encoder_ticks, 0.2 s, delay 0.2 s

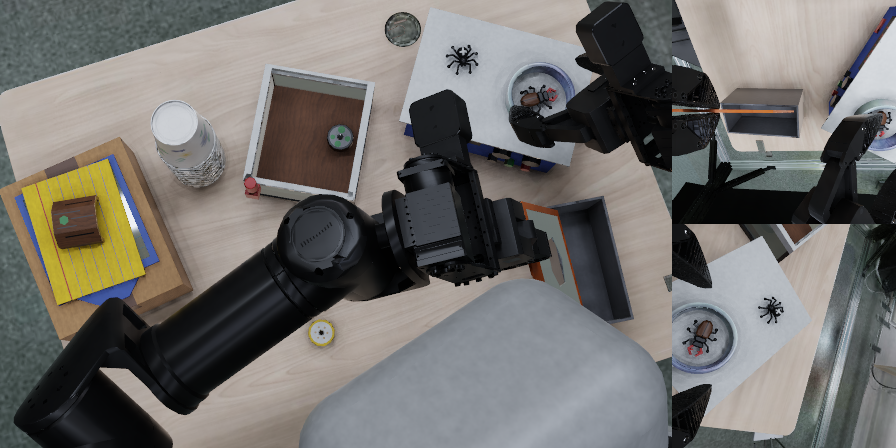R joints -53 -77 91 -116 -84 17 -24, 406 -286 148, 53 19 -82, 34 -94 0, 92. L joints -36 12 -68 -104 137 22 78, 215 -186 223, -15 -47 -87, -8 -87 48, 3. Camera 157 50 1233, 15 -5 -99, -31 -95 0
1439,1171,3089,727,1096,2242,1780,92,1639,2188,1272,869,3602,2296,2935,3

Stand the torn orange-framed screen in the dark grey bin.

1440,1171,3089,728,1097,2242,1780,92,1611,2151,1207,969,3567,2302,2856,0
